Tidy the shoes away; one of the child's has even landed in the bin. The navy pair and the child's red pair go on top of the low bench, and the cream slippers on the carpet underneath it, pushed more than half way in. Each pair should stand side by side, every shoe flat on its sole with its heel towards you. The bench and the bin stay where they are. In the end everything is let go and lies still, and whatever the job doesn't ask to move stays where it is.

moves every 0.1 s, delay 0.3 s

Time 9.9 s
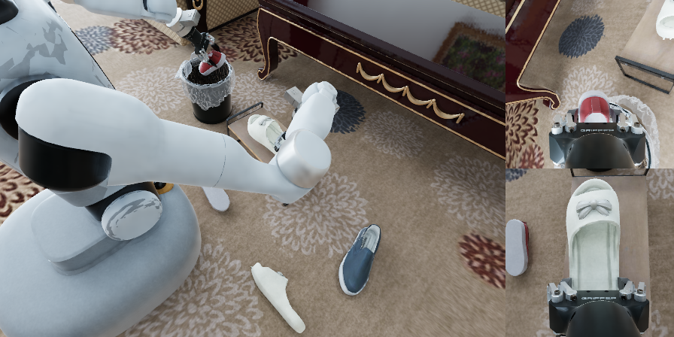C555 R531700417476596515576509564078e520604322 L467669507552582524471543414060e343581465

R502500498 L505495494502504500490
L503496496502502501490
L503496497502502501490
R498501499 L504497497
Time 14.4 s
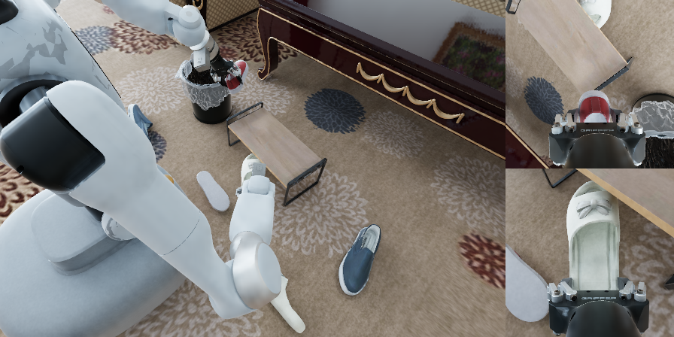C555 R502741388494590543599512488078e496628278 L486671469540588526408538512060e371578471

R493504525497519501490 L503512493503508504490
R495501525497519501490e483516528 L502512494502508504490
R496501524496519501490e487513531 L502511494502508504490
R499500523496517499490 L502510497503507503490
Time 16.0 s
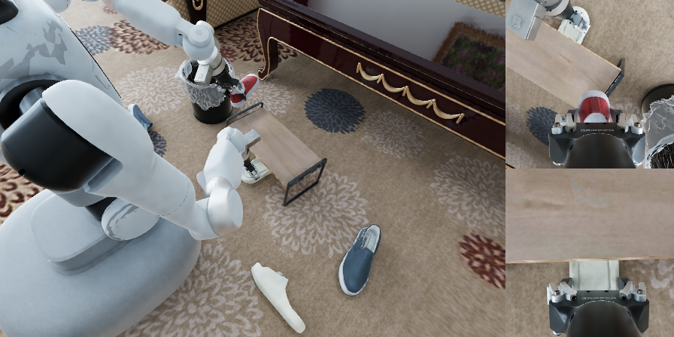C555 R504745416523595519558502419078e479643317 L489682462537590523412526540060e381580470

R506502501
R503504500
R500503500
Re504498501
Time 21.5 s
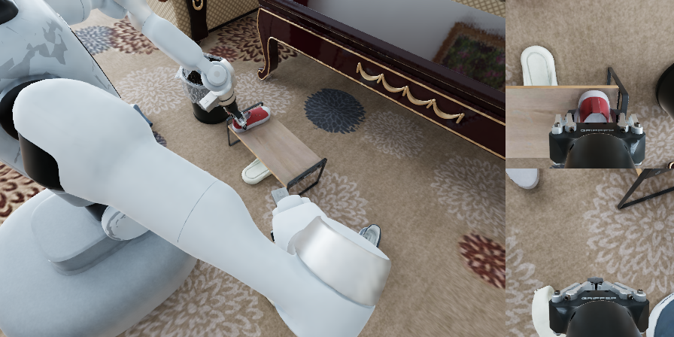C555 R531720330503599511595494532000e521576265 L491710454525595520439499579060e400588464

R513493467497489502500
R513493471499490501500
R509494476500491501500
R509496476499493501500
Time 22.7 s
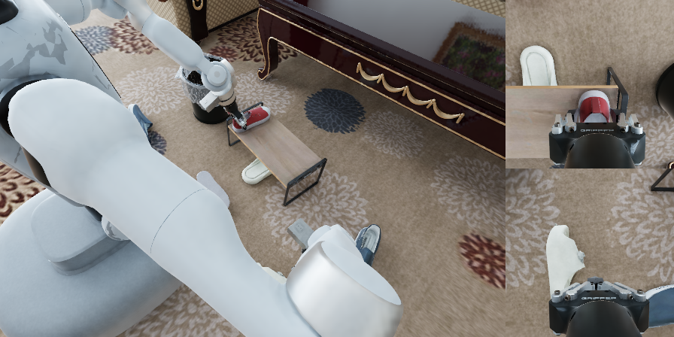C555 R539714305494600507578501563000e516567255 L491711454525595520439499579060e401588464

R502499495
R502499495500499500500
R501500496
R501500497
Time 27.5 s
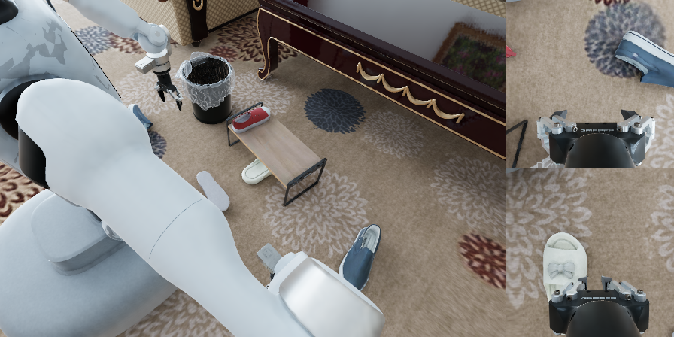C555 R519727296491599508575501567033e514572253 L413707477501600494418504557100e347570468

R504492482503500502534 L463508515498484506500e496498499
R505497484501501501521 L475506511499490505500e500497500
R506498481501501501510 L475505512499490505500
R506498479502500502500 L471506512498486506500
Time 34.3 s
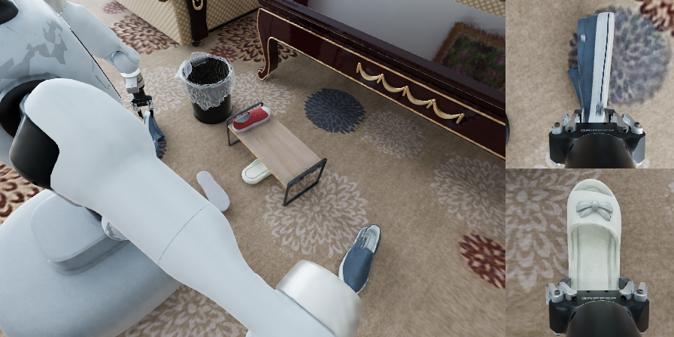C555 R521740274480596521578502563080e514582257 L379731483498600497403497475040e339577464

L503499501
L503499501
L502499501
hold
hold
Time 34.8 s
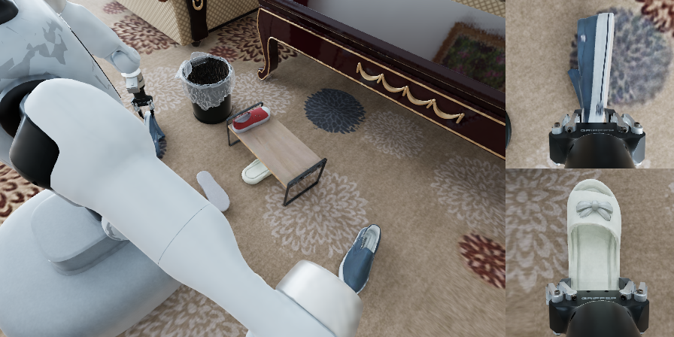C555 R521740274480596521578502563080e514582257 L379731483498600497403497475040e339577464

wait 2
L500502500
L500504500
L499504500
L498503500
L498502499500501500540
L498502499500501500540
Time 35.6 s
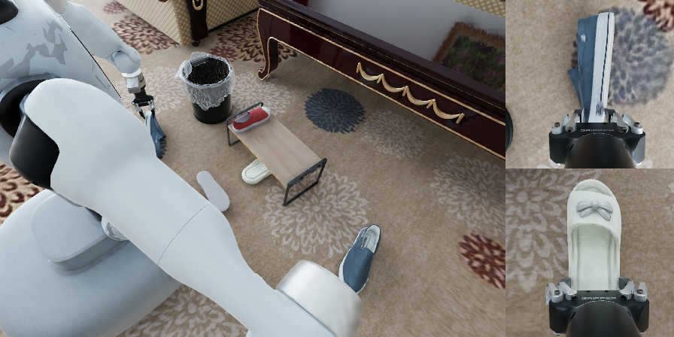C555 R521740274480596521578502563080e514582257 L380731483499600497403498475040e340577464

L497501499499501500540
L497501499499500501538
L497501501500500501524
L499501500500500500513
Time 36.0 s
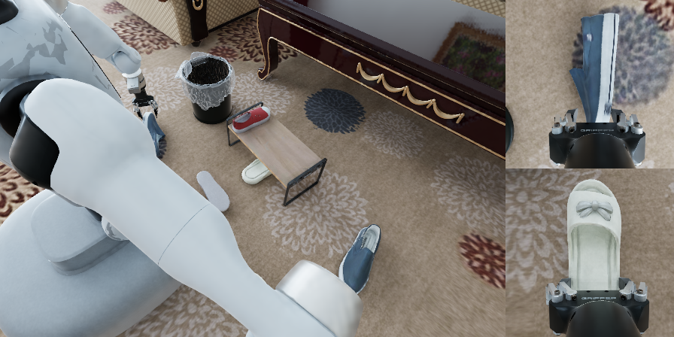C555 R521740274480596521578502563080e514582257 L380731483499600497403498475069e340577464

hold
hold
hold
hold
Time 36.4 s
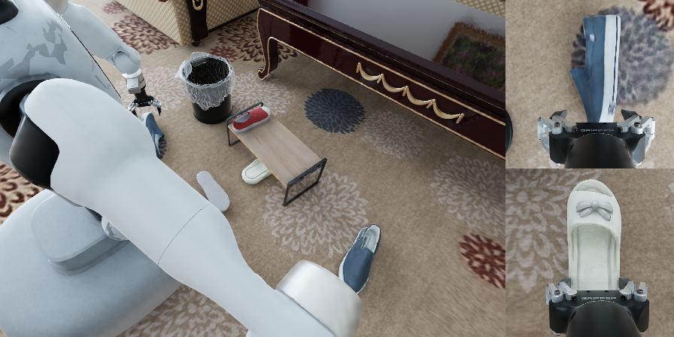C555 R521740274480596521578502563080e514582257 L380732483499600497403498475100e340577464

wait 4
L501503492501503500500
L502506484502507499500
L504514478502508499500
L504520479502507499500
L504526486501504499500
L501529494
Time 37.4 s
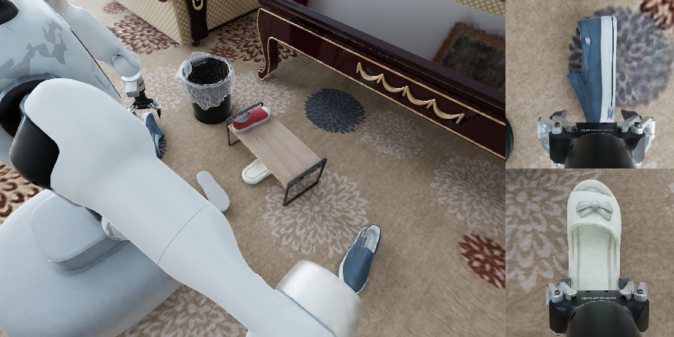C555 R521740274480596521578502563080e514582257 L380734480499600499402499480100e341578464

L499523502
L499515502
L500507501500500500460
L502502500500500500460
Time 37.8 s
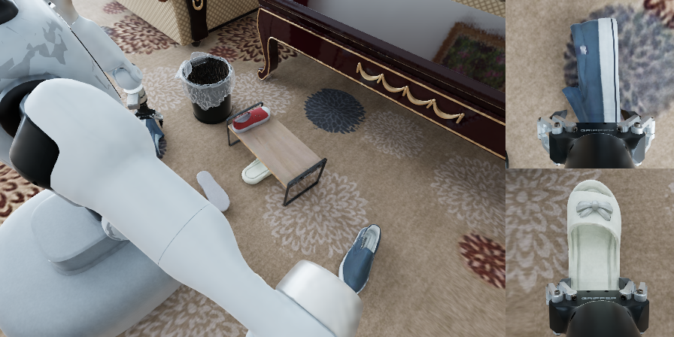C555 R521740274480596521578502563080e514582257 L381744475500600500401500485100e346584465

L502500500500500500460
L501501499500501500460
L502501499500501500460
L502500498500500500460
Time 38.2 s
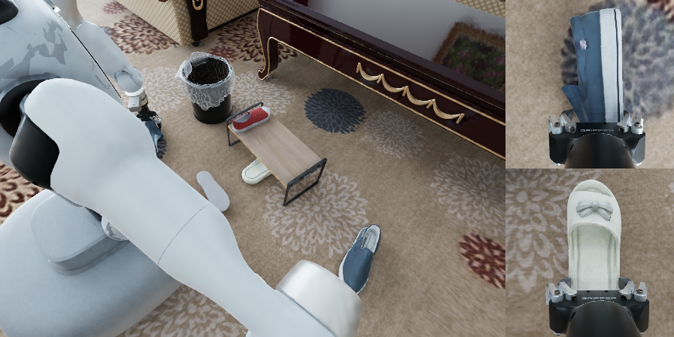C555 R521740274480596521578502563080e514582257 L381746476500600501401500485076e348586466

L503491498
L504481497499501500490
L512474496499503498490
L519471493499504497490e480486496
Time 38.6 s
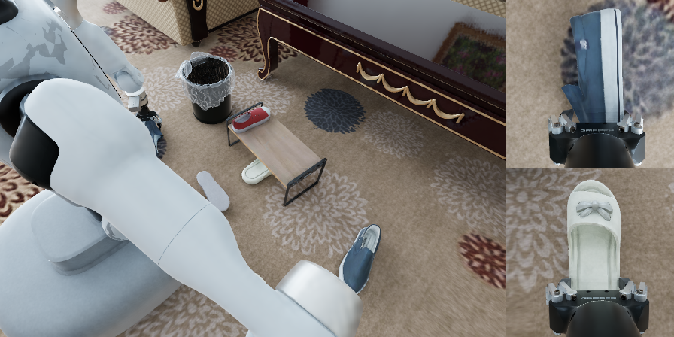C555 R521740274480596521578502563080e514582257 L381746476500600501401500485076e348585465

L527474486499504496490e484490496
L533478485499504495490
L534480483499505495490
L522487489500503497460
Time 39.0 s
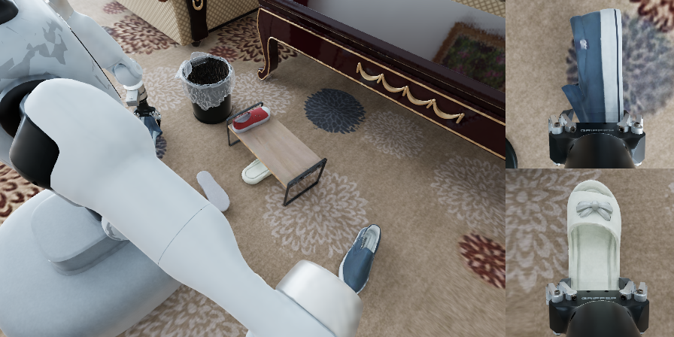C555 R521740274480596521578502563080e514582257 L384737473500600499401500489076e343580465

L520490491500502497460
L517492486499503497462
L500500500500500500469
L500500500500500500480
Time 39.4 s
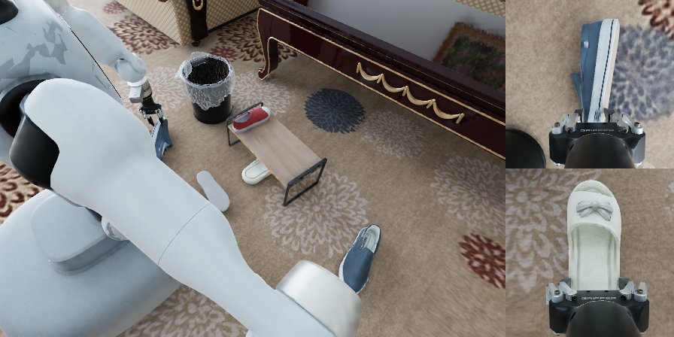C555 R521740274480596521578502563080e514582257 L395730470506600500400506493035e340578464

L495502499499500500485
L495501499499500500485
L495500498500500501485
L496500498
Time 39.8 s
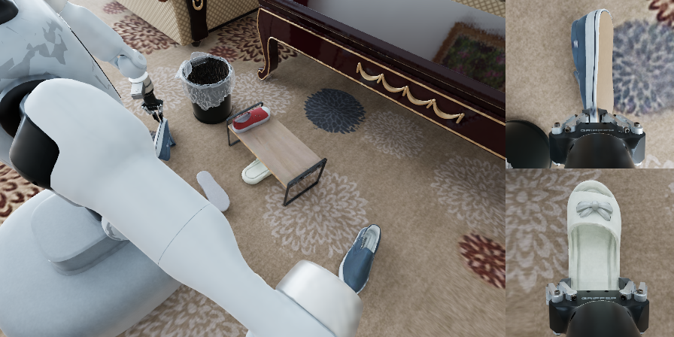C555 R521740274480596521578502563080e514582257 L397727474508600502401508492015e339577464

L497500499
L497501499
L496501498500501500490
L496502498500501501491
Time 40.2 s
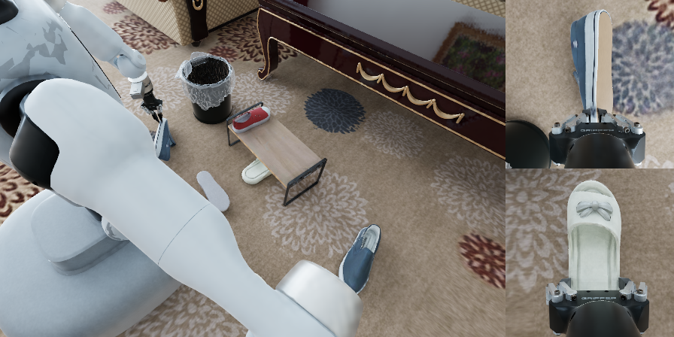C555 R521740274480596521578502563080e514582257 L396727474508600501401508492012e339577464

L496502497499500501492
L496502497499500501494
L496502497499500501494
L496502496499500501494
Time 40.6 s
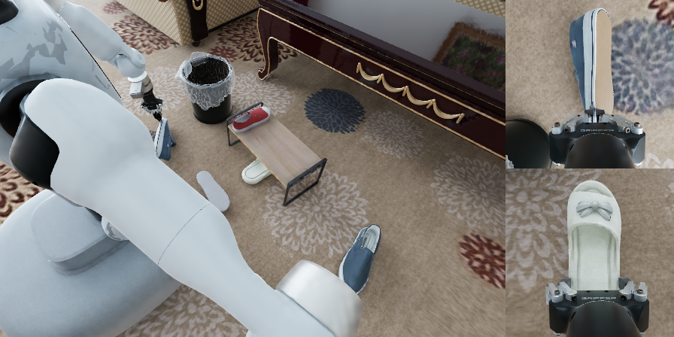C555 R521740274480596521578502563080e514582257 L397726474508600502401509492006e338577464

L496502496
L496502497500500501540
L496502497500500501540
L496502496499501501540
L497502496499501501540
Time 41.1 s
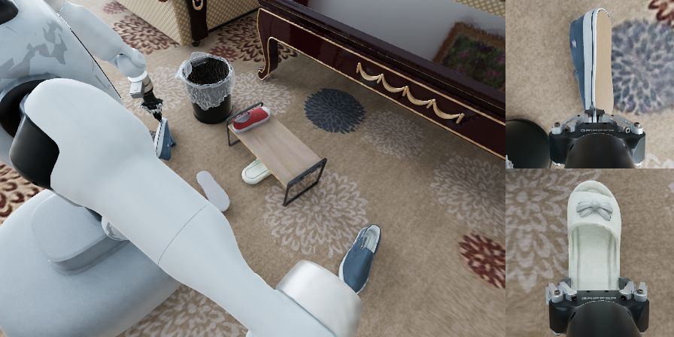C555 R521740274480596521578502563080e514582257 L397726474508600502401508492009e338577464

L501500500500500500540
L501500501500500500540
L501500500500500500528
L502500500500500499515
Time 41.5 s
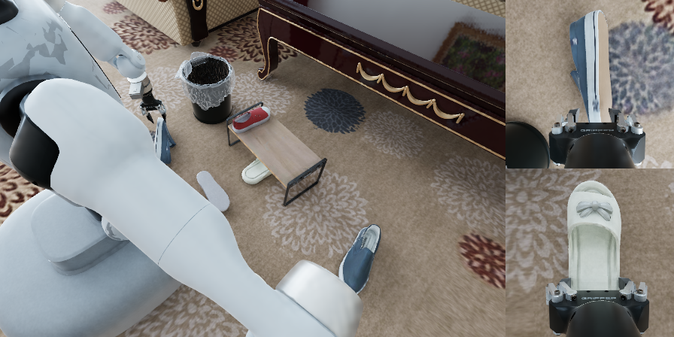C555 R521740274480596521578502563080e514582257 L395727473507600501401507492064e339577464

L501499500500500499506
hold
hold
hold
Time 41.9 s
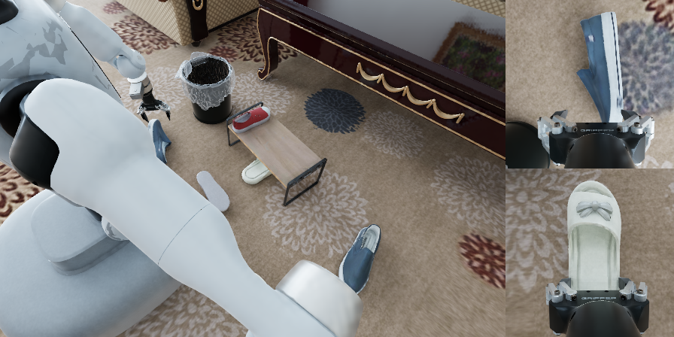C555 R521740274480596521578502563080e514582257 L395727473508600501401508492099e339577464

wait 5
R499500514501503500490 L500500492501499501500
R498501527501507501490 L500500483503498502500
R497501538502508501490 L500500475503499503500
R496501541502508500490 L499501472502499503500
R494500538502508501490 L500501474502499503500
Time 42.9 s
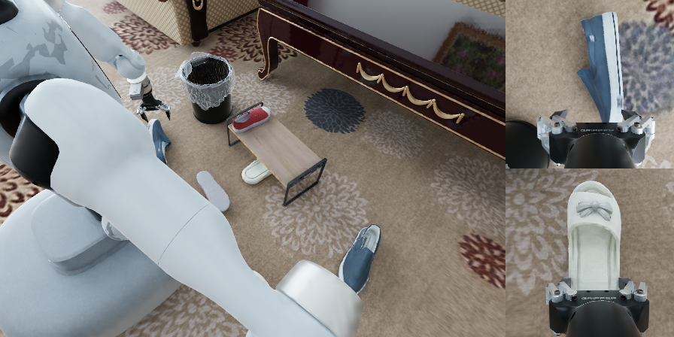C555 R521740277481596522580502560080e515582257 L395727472507600503401507491100e338577464

R494500538502508501490 L498500473502499503500
R495500539501509500490 L499500473502498503500
R494500538502508500490 L498501475501498503500
R493499538502508500490e498506500 L499504476501499502500
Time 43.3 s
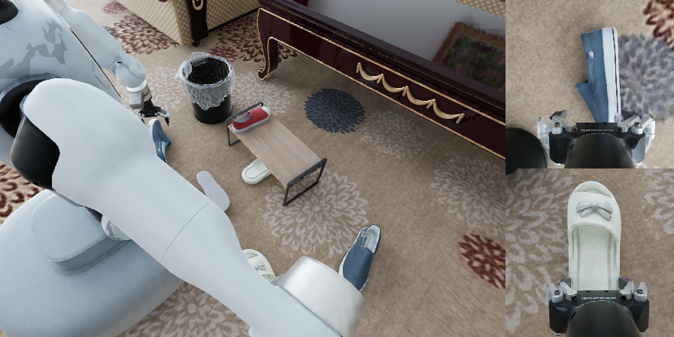C555 R520740291483595526587502549080e515583258 L395727463503600508401503489100e340578464

R494500537501509500490e498507500 L497507477502499502500
R493500534502509500490 L497507479502500502500
R491501533502509500490 L496511482
R490501534501510500490 L495516485502500501500e506517498
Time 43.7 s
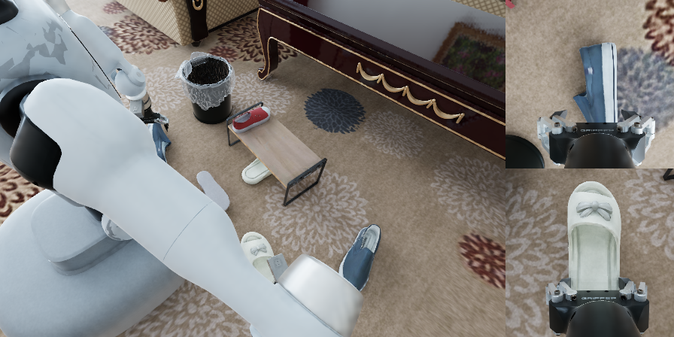C555 R519740305487595529593501537080e515584259 L395727455499599512401501486100e342581465

R490500531501508500490 L494515489e504516497
R490500532502508500490 L496517492501500500500
R491501533501511500490 L497520498
R490501530501508501490 L495518498501500501500
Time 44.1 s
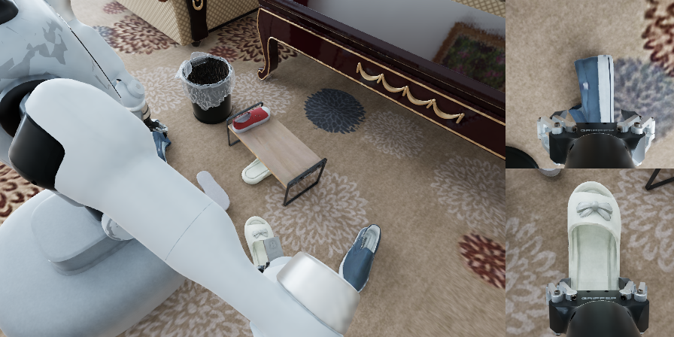C555 R517740318493595532597500524080e516587260 L394732448498599514401500486100e346586465

R489501530502508501490 L494516500
R490502531501512500490e495516504 L494517500502500501500
R488501526501508500490e495515503 L493514501
R488501529501509500490 L490508499e494506496
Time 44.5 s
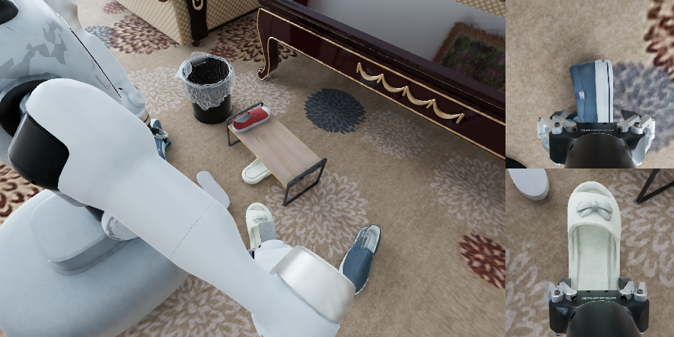C555 R514740330497594534599499510080e516591263 L393738446498599515401500486100e348591464

R490503530500513500490 L486504499e488502496
R488501528502508501490 L488502499
R490501525502509500490 L489496499
R494503527500514499490 L487491498501500500500
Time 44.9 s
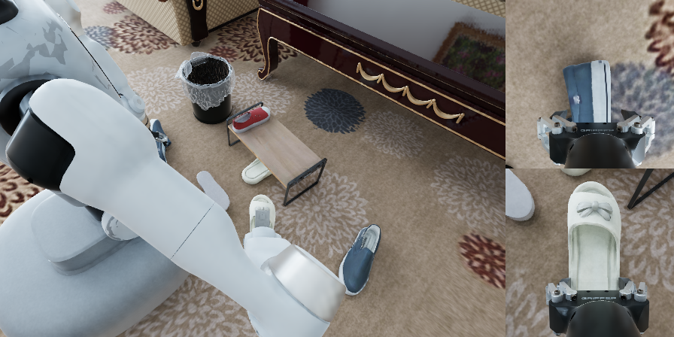C555 R512741340504594534600498494080e515596265 L390743446498598517401500487100e349594463

R487501532501511501490 L486492498
R490500532501512501490 L486492497
R496502529500516500490 L484490497501499500500
R495502536501516501490e487529513 L481489497502499501500
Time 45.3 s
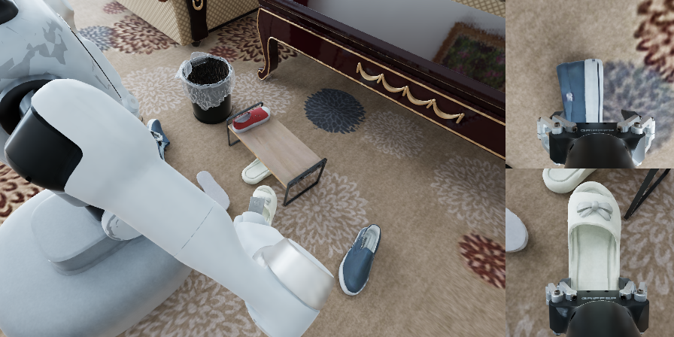C555 R509742351510593534597498477080e513603269 L386741446497598518401500486100e345592463

R498502534501517501490e485528514 L481490496
R504502532500519500490 L478491496501500501500e480492493
R506502535500519501490 L476490496502500501500e478492492
R509502533500516501490 L478491495502499501500
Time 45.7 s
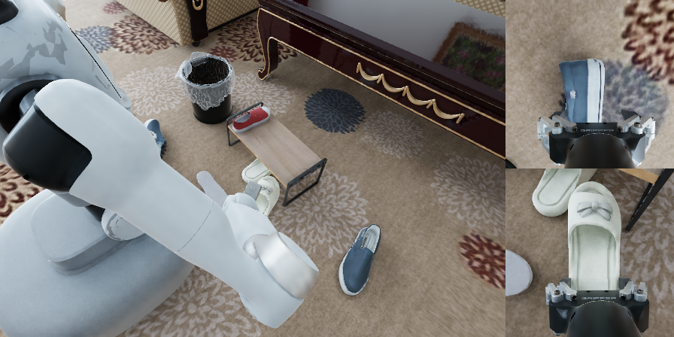C555 R507742364517593532590499456080e510612275 L380737445497598520401500486100e340588462

R512503527500513500490 L483491495502500501500
R513503522500510501490 L492486495502499500500
R513503521499509501490 L497482492502498500500
R516502520499508500490e492513518 L509479492501496499500
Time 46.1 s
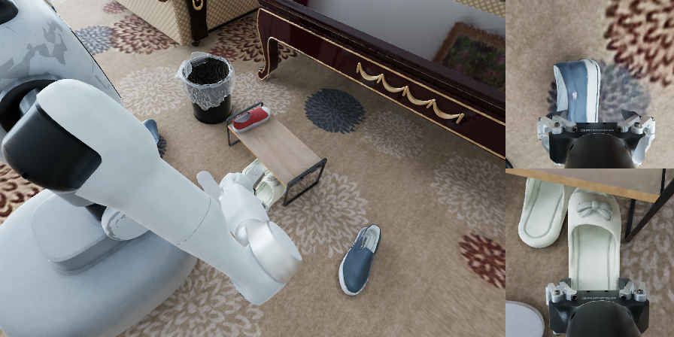C555 R509742377523594527576500435080e506621284 L372733444497597523401500486100e333585459

R514502522500507501490e492512517 L518479493499494497500
R515504518499506501490 L516485497499495497500e492496496
R514505516499505501490 L508492500500497499500
R515502516500504500490 L503497499
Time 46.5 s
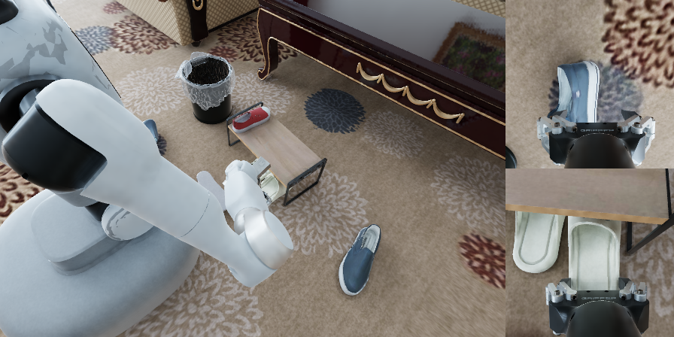C555 R514743385524594523567501426080e503626292 L373726442496597524402501482100e330582459

R511502510500503500490 L502498499500499499500
R508503508
R507504507
R507503506
